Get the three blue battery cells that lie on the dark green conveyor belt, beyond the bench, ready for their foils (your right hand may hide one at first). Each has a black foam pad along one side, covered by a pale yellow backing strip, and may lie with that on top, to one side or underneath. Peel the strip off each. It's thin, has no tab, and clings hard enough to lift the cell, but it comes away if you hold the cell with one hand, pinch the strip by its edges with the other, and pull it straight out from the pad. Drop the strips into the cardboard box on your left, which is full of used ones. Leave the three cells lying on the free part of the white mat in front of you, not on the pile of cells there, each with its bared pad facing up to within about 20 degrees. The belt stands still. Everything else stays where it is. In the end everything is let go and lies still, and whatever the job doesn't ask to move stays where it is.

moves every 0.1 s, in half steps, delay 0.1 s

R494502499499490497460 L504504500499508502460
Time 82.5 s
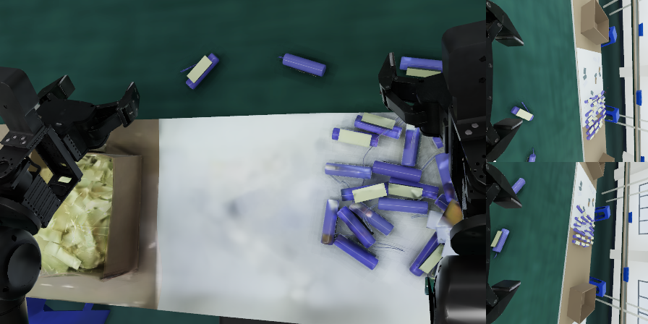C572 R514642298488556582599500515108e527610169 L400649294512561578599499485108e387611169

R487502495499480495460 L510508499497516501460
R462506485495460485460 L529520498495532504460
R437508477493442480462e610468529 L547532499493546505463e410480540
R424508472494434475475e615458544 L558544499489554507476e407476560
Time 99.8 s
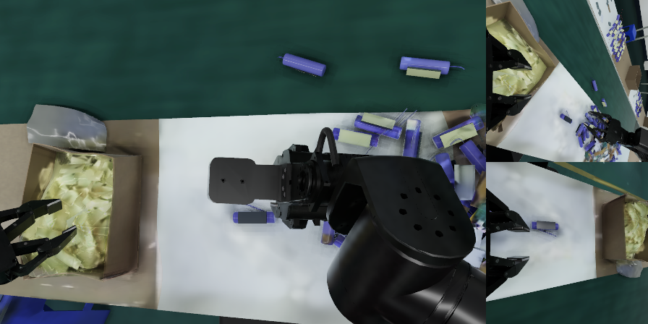C572 R464662260448586501505502600042e550597202 L388647242562564545564492423041e346573140

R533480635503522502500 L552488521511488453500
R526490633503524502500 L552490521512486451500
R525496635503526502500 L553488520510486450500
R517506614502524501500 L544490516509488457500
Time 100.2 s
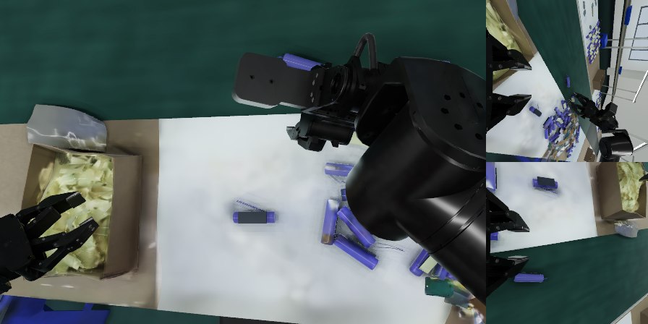C572 R470661286448585511522501598042e544596211 L399643245576535555565475428041e355583138

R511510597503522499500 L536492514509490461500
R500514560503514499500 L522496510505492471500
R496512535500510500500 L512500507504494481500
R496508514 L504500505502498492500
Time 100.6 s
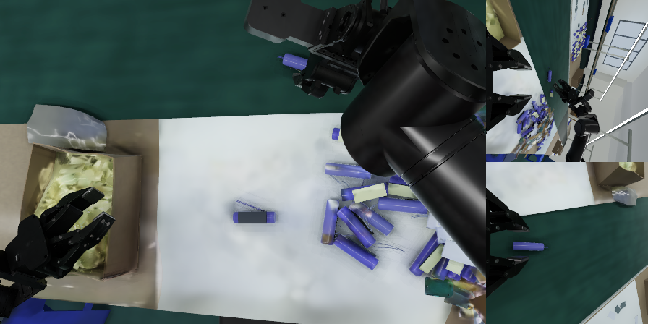C572 R471664300450585517533500594042e537596217 L404642247577516561562465430041e363590139

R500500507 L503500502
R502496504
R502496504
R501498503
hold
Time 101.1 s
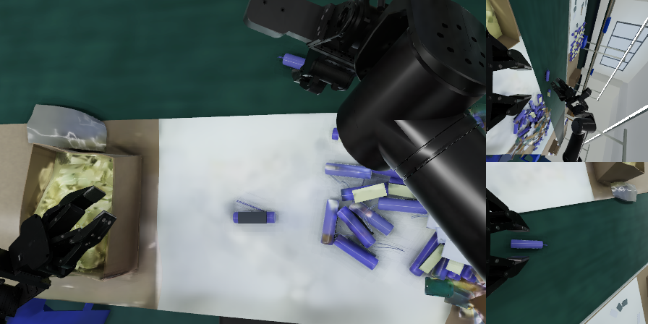C572 R471664300450585518534501594042e535596218 L404642247577515562562464430041e364591139

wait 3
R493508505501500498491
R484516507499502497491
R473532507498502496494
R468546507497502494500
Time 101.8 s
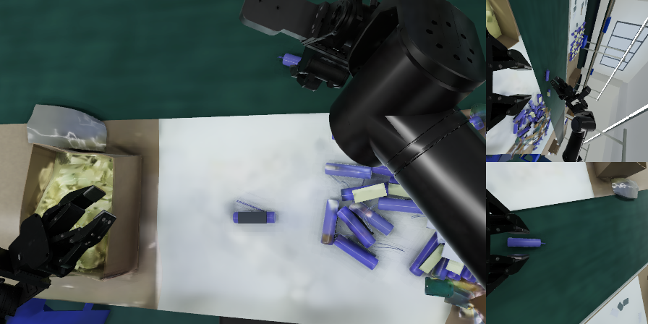C572 R468667302452586518536500593034e532596219 L404642247578515561562464430041e364591139

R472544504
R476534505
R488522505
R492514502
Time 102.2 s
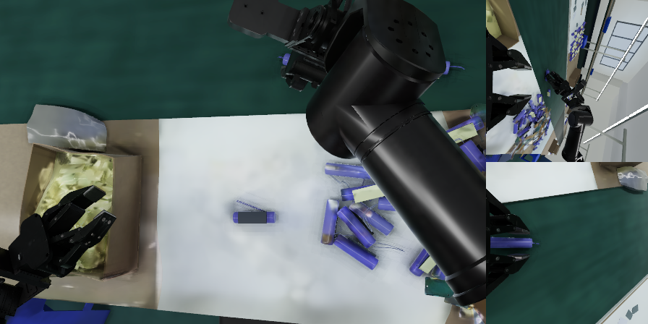C572 R464675303453587518536501593034e526596222 L405642247578515561562464430041e364591139

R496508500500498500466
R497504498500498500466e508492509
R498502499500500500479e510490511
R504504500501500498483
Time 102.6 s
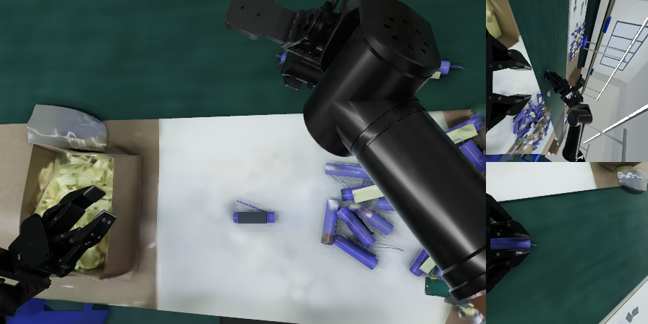C572 R463675304453586518536500593018e525596223 L405642247578515561562464430041e364591139

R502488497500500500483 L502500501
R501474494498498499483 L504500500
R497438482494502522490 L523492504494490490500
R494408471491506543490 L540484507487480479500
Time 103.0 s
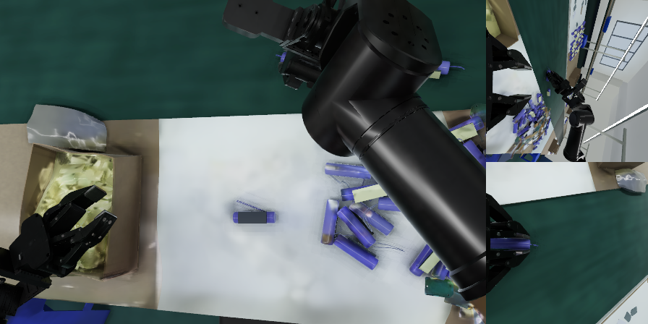C572 R461668302448584516535505594018e530596221 L406641249576514563563462433041e367591138

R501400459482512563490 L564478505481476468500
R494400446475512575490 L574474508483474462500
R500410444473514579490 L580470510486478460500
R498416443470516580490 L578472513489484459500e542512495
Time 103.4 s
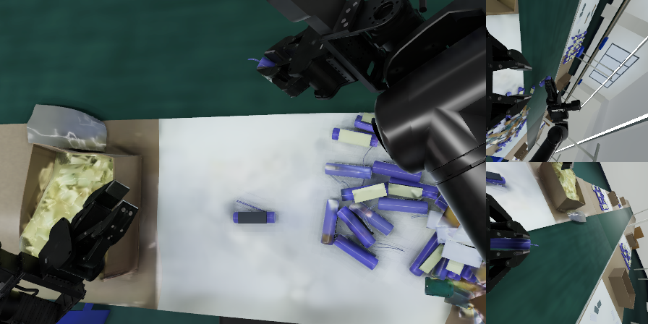C572 R460646292413548510531537587018e538600209 L420636251566503575560438450041e376594134

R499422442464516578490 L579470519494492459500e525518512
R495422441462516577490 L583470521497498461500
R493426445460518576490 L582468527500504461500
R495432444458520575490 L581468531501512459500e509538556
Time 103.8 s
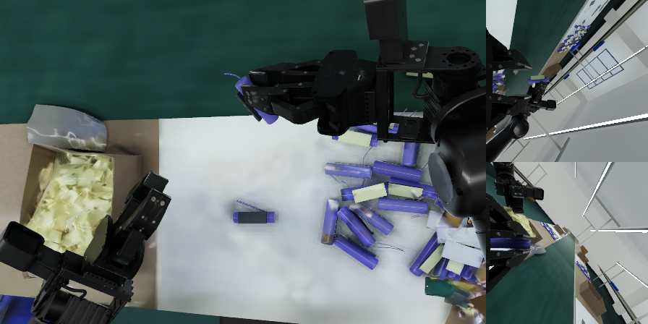C572 R459629281401497515508571570018e536606194 L436630255563487577540421453041e383598138

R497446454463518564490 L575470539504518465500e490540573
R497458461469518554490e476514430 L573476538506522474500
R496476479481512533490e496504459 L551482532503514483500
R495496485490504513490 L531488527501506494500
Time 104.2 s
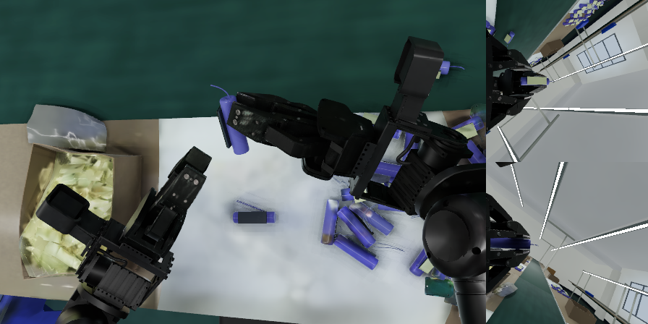C572 R459619274411465530485583554018e530610181 L450624262567471568517416448041e384605149

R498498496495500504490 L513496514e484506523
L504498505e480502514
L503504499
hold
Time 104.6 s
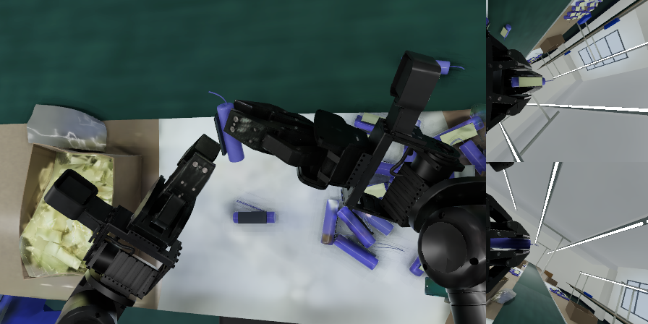C572 R459619273412464531484584553018e530610180 L451623263568470567516417447041e383606153

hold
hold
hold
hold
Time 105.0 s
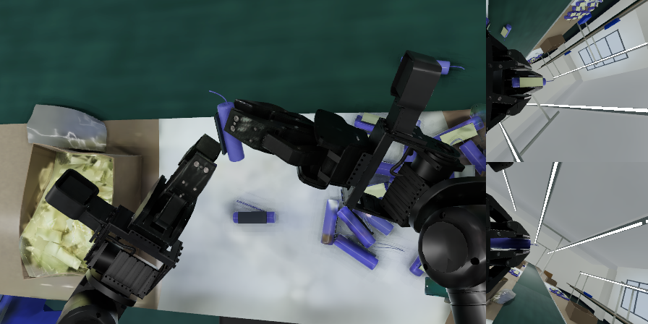C572 R458619273412464531484584552018e530610180 L451623264568471568516416448041e384606152

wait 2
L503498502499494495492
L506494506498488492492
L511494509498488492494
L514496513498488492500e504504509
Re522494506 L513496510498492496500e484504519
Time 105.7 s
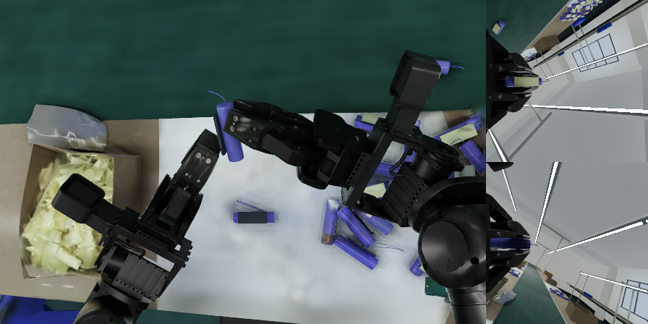C572 R458619273412464531484584552018e531610180 L452622266558468575516415450034e387607152

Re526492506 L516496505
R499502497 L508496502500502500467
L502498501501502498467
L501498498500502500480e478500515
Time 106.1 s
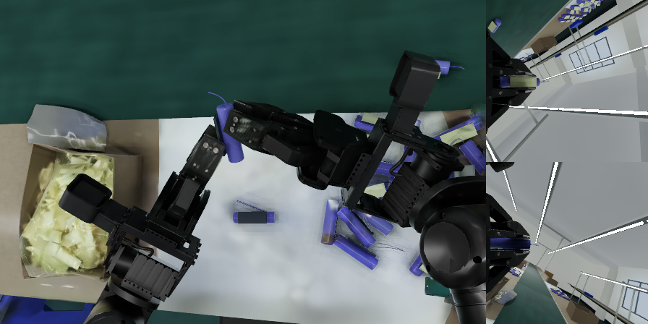C572 R458619273412464530484584552018e533609181 L454622267558468575516414451018e385607155

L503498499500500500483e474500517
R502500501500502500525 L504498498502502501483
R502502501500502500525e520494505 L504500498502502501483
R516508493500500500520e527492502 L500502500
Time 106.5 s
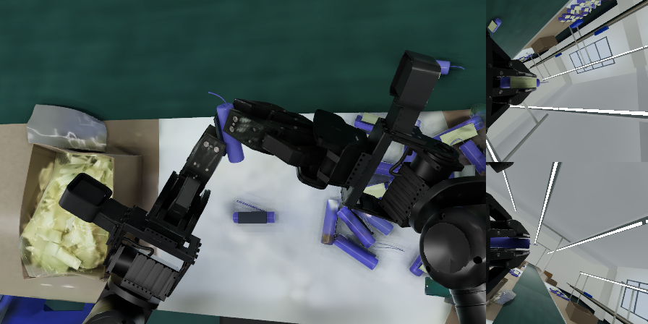C572 R459618273413463532484584553036e535608181 L455622267559468574516415450018e382607157

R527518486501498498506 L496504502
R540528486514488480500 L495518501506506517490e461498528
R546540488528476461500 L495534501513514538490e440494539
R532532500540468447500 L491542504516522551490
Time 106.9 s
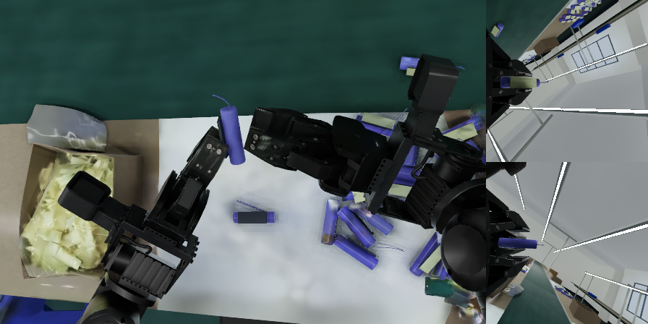C572 R466625270405474519490580559042e542605185 L453625267566473570525420446018e377606160

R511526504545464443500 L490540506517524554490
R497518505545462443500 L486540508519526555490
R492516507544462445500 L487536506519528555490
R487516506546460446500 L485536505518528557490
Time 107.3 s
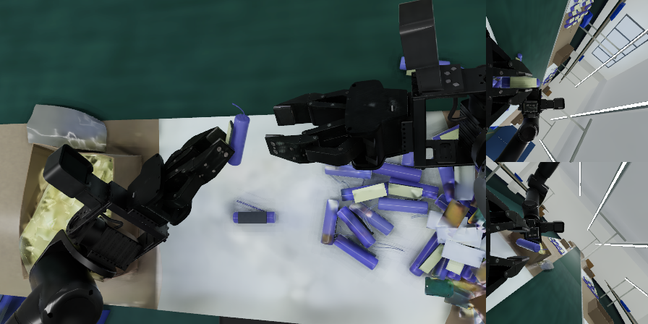C572 R467631270402516491502559581042e551597199 L452635267585497553541441431018e364603171

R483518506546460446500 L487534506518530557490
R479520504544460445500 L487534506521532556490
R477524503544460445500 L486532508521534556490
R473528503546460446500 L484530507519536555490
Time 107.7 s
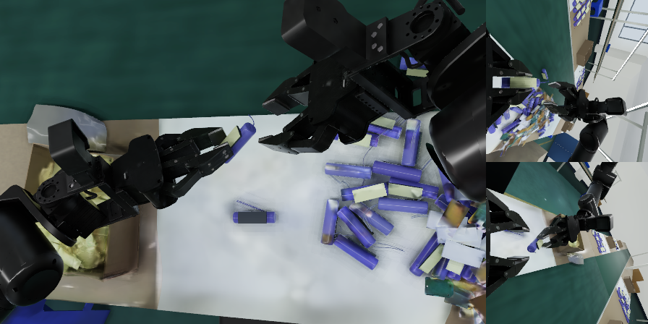C572 R464637272423560479496529596042e552590213 L449644268589530534543469415018e354597183

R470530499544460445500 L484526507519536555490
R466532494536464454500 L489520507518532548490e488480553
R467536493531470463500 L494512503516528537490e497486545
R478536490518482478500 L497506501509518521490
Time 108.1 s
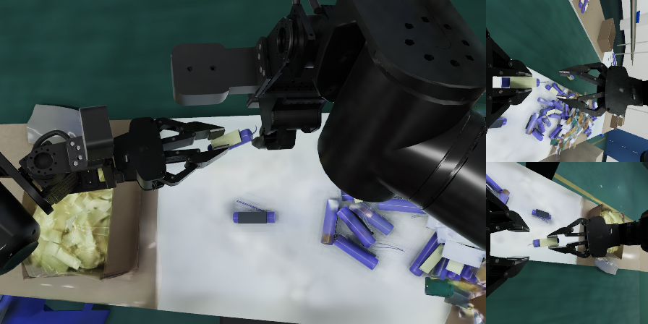C572 R459645274454588486480505598042e547585224 L446650269580557520528493404018e350592193

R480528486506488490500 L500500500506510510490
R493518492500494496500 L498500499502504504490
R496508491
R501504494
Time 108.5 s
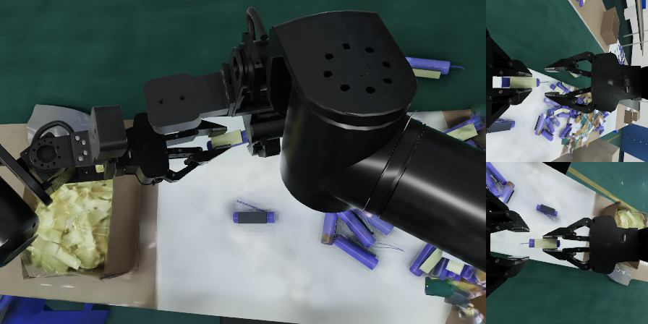C572 R456648273459590487476503597042e544585227 L446650269578560518525497403018e350592196

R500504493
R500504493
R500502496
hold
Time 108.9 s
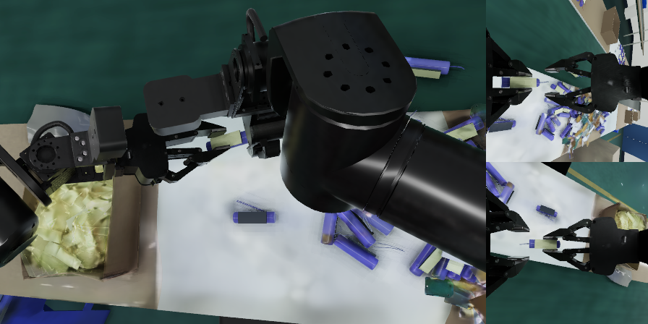C572 R456648272458590486475504597042e544585227 L446650269578560518524496403018e350591196

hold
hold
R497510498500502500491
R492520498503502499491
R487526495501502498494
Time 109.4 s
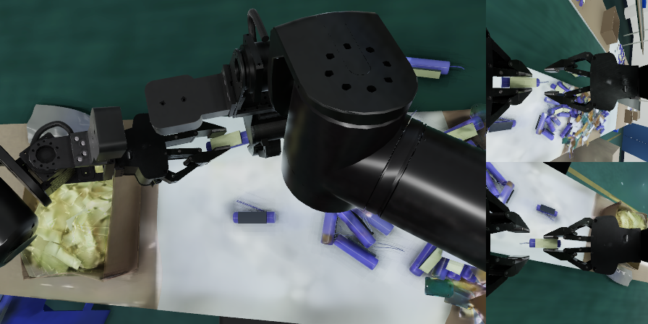C572 R456650273459590487476503597035e543585227 L446650269578560517524496403018e350591196

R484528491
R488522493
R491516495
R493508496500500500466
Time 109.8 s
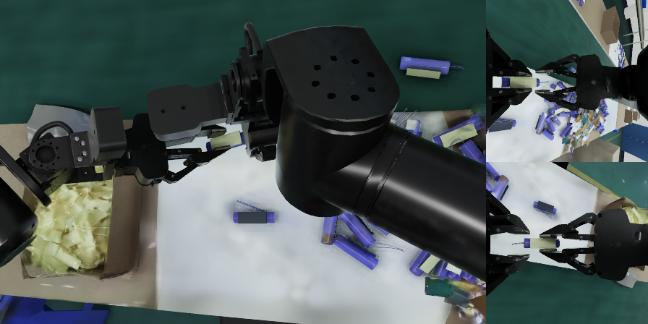C572 R454654272459590487477503597034e541587226 L446650269578560517524496403018e350591196

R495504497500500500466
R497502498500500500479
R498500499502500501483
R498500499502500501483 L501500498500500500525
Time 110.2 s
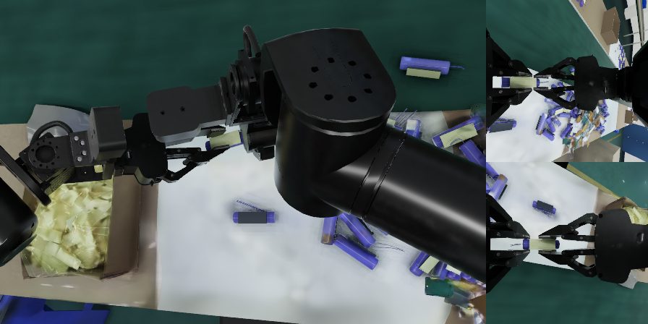C572 R454654271459590487477503597018e541587226 L445650269578560518525497403019e350591196

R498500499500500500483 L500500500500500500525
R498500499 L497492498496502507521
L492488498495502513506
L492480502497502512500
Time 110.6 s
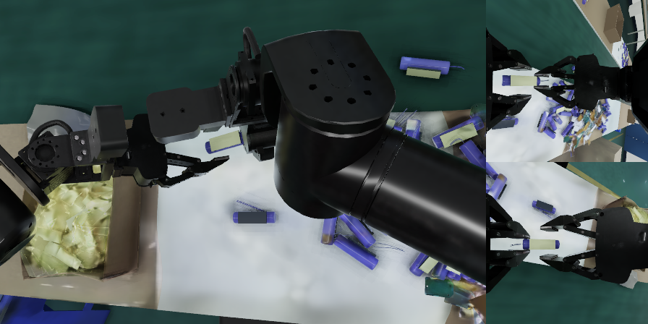C572 R454654271459590487477503597018e541587226 L445649268575564515524495403042e349590197

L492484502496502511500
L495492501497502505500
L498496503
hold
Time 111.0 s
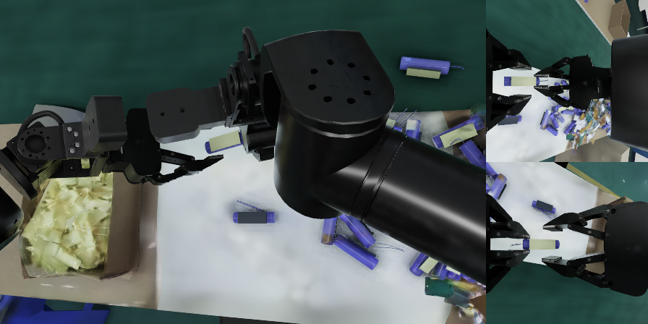C572 R454654271459590487477503597018e541587226 L444647268573567513523494403042e349589200

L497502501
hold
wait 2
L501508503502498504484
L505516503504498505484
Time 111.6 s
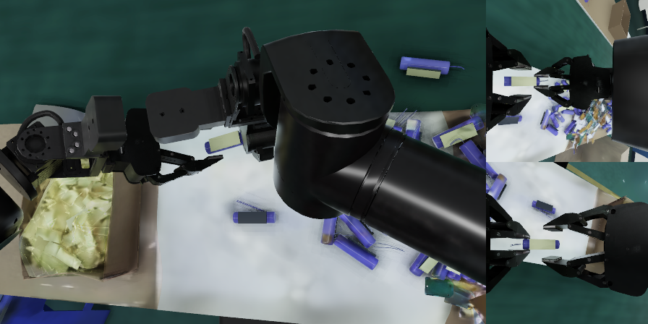C572 R453654271459590487477503597018e541587226 L444647269572568514523495403037e349589200

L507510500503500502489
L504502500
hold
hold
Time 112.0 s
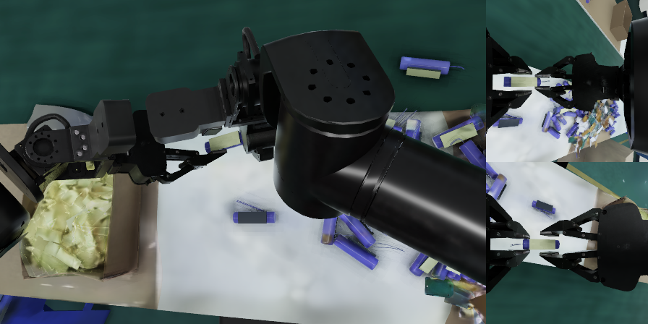C572 R453654271459590487477503597018e541587226 L445649269571568514523496403026e349590200

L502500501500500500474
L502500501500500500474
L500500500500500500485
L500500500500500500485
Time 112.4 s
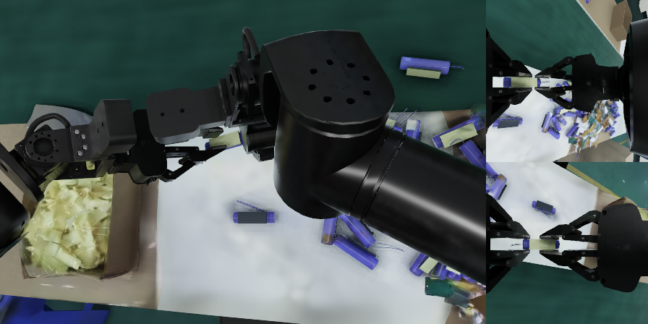C572 R454654271459590487477503597018e541587226 L445649269571569515524496403017e349590200

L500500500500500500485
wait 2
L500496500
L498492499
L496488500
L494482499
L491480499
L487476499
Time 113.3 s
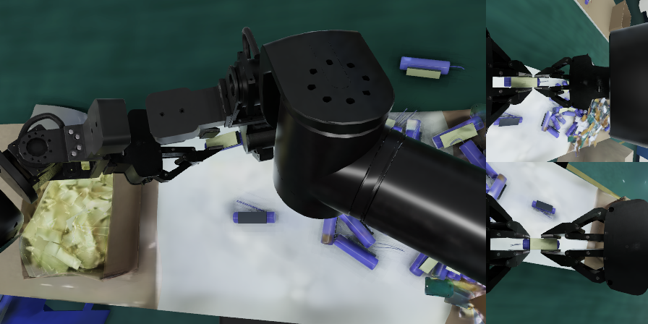C572 R453654271459590487477503597018e541587226 L444646268571568515523496403017e348588199

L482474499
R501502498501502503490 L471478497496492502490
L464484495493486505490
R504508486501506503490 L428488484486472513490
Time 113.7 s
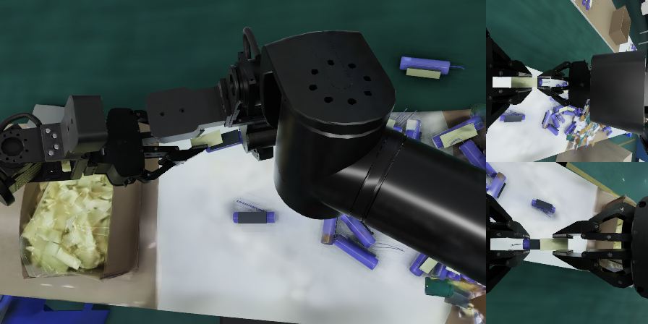C572 R454655271458590488477503597018e542588225 L439641268569570516528494404017e344585197

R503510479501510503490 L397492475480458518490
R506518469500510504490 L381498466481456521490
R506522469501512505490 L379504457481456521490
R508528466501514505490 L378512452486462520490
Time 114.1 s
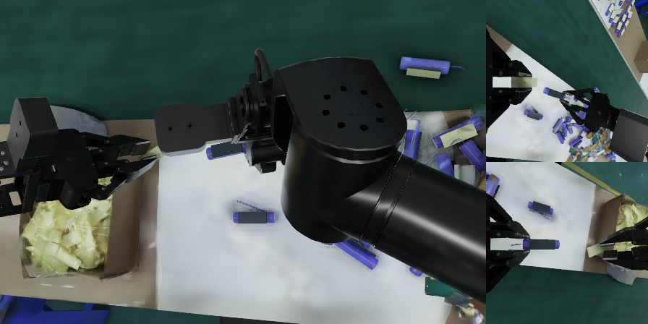C572 R454657267455589493484500599018e544590220 L416641261552582524559487420017e337578187

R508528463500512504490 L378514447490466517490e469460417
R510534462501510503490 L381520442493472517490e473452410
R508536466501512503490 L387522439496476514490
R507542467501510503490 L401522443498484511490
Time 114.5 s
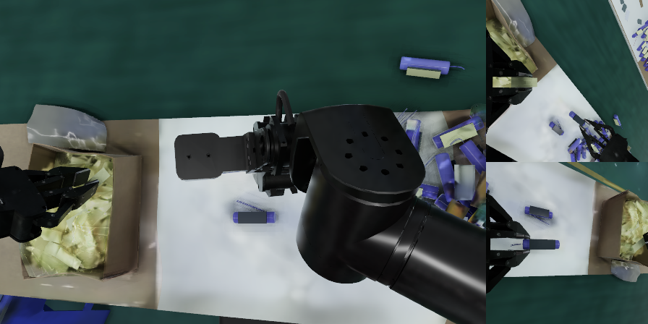C572 R456664261453588498493499600018e547594213 L392644252537588531575492435017e332570171

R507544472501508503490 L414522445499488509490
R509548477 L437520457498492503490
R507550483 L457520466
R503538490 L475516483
